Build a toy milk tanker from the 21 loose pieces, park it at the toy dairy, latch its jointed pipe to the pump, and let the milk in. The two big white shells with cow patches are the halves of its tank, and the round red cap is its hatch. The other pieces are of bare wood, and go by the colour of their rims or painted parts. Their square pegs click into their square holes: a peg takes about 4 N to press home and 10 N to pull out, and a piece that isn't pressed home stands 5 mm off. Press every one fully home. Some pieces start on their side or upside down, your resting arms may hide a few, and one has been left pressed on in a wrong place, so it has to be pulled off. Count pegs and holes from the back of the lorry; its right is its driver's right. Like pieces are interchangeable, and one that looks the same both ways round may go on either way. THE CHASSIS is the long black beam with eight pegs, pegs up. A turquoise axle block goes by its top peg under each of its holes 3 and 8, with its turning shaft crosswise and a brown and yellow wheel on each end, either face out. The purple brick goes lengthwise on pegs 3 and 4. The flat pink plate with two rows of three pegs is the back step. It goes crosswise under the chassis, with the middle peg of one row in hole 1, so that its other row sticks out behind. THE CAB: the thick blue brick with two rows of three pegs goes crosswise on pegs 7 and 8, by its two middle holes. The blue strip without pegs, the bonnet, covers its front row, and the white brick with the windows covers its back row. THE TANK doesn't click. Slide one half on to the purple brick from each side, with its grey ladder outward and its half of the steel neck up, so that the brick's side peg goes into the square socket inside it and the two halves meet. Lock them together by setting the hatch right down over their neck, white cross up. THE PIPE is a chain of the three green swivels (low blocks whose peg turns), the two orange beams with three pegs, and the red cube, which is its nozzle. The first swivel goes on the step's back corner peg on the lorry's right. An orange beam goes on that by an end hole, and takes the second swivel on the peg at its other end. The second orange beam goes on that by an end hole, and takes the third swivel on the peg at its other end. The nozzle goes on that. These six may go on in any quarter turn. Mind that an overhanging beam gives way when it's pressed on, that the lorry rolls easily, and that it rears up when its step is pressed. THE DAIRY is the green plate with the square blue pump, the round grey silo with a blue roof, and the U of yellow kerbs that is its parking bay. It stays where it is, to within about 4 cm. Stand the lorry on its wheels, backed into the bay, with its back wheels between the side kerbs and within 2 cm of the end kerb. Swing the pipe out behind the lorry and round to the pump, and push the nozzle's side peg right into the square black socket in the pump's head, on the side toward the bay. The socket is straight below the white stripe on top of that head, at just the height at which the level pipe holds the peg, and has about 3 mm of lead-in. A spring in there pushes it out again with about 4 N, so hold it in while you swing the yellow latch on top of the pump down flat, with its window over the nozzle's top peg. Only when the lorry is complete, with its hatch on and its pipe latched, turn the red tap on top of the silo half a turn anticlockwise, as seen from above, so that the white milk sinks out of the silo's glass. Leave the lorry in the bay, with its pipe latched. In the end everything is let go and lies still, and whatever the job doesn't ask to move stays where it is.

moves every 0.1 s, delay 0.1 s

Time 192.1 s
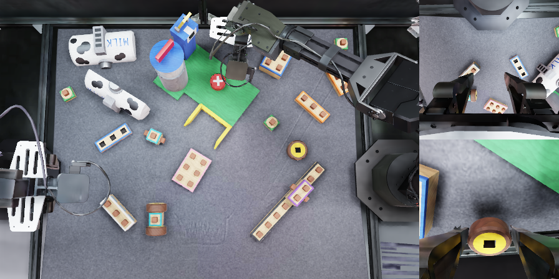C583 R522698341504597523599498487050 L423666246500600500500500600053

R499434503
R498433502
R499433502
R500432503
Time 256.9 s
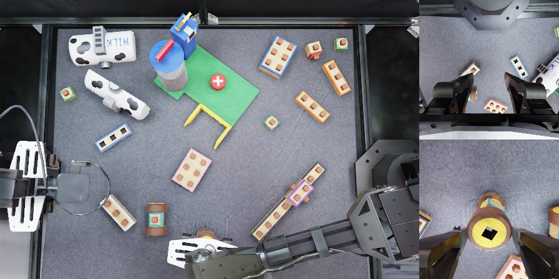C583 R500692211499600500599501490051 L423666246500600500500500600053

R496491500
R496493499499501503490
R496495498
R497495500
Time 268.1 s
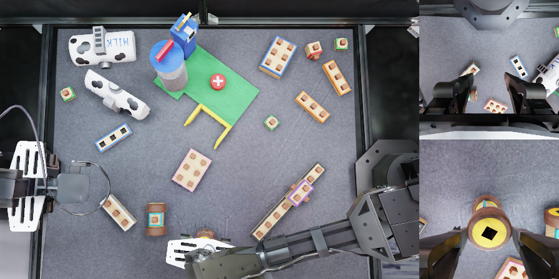C583 R499693211496600499599504489051 L423666246500600500500500600053

R501504501
R502505501
R502505500
R502505500
R501504501
R503505500
R502506500
R502506500
R501504501
R502505501
R502505500
R502505500
R502504500
R502505500
R502504500
R502505500
R503506500
R502504501
R501505501
R502504500
R502505500
R502505500
R502505500
R502505500
R502505500
R502505501
R501505501
R501504500
R501505501
R502505500
R502504500
R502505501
R502504501
R501504500
R502504500
R501505501
R501504502
R502504500
R502505501
R502500500
R501495500
R501491501
R501488500
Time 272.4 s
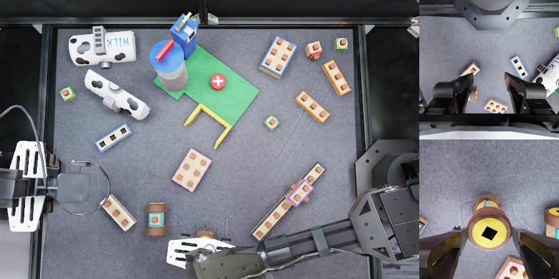C583 R499693211496600499599504489051 L423666246500600500500500600053

R499486499
R497482499
R496486499
R496490498
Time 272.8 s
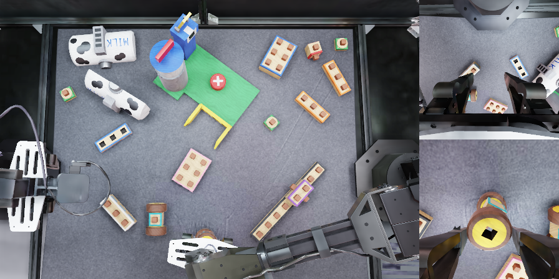C583 R500691211499600500599501489051 L423666246500600500500500600053

R496494498
R497495499
R498496499
R499495499
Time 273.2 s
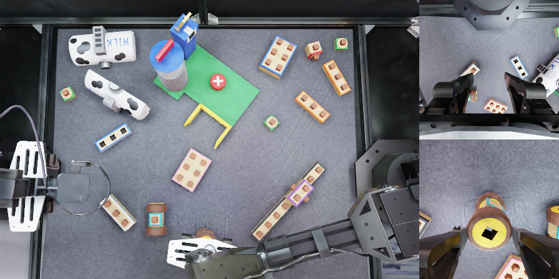C583 R500692211498600499599502489051 L423666246500600500500500600053

R499494499
R500494499
R499494500
R500494499
R499494499
R499494499
R499494499
R499493499
R499493500
R499494499
R499494499
R499493499
R499493500
R499494500
R499493499
R498493499
R498493499
R498493499
R499494499
R499489499
R498485499
R497487499
R495490498
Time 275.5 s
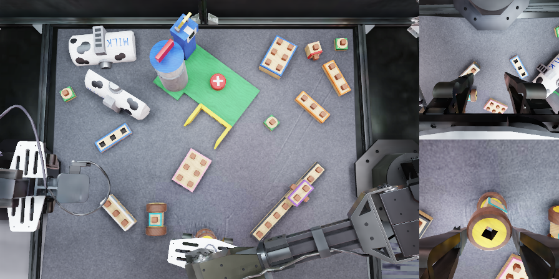C583 R500692211499600500599501489051 L423666246500600500500500600053

R495493497
R495496497
R495495498
R496495498
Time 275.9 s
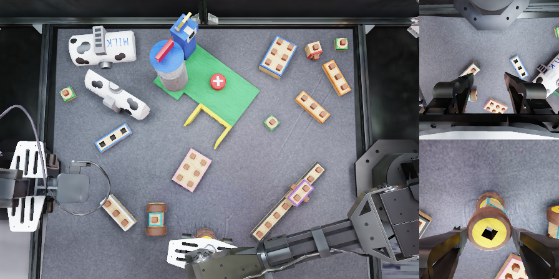C583 R500691211498600499599502489051 L423666246500600500500500600053

R497494498
R497495499
R496494498
R497495499
R497495498
R497494499
R497496499
R496495498
R497496498
R497495498
R497495499
R495496498
R494496497
R494497497
R495496497
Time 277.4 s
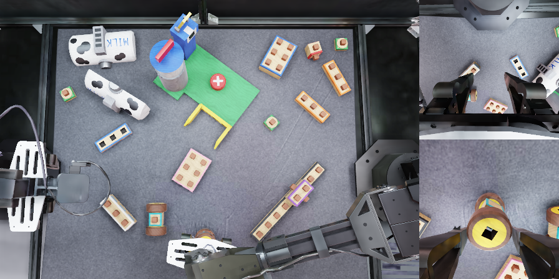C583 R499692211498600500599502489051 L423666246500600500500500600053

R496495498
R496495497
R496495498
R496495498
R495495498
R496495497
R496495498
R496494498
R497495497
R496494498
R496494497
R496494498
R495494499
R496493498
R498496498
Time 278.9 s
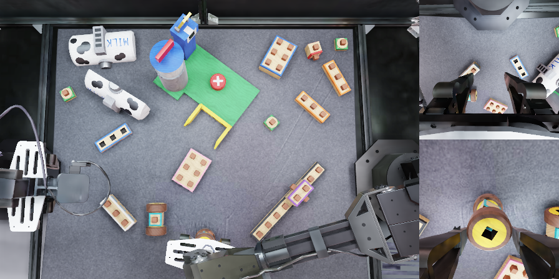C583 R499692211497600499599503489051 L423666246500600500500500600053

R498496499
R498496499
R498496498
R498497499
R498497498
R498496498
R498497499
R499497499
R498496498
R499497498
R499498498
R500499499
R499500499
R501501499
R501503498
R502504499
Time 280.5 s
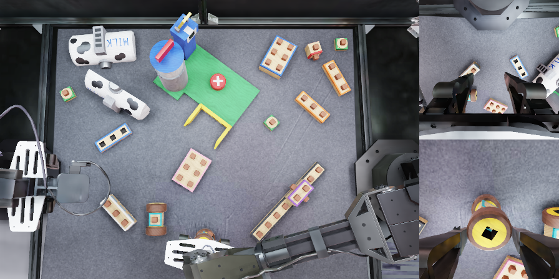C583 R498692211496600499599504489051 L423666246500600500500500600054

R502503499
R502502500
R502502499
R502501500
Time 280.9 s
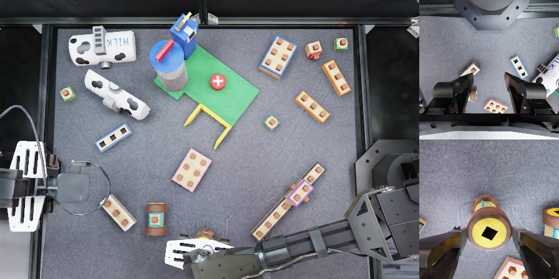C583 R498693211496600499599504489051 L423666246500600500500500600054

R502501500
R502501500
R502501498
R501500498
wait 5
R500496500
R501491499
R500487499
R499483499
R496480498
R495478497
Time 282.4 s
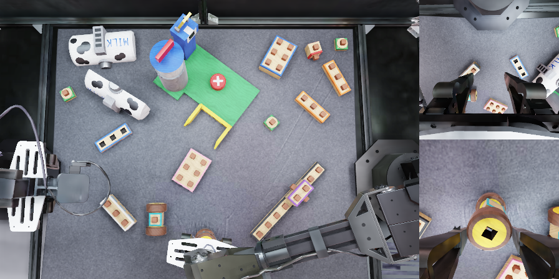C583 R500692211499600500599501489051 L423666246500600500500500600054

R495482497498500503490
R496488498498500503490
R496492498499500503490
R497493498499500503490
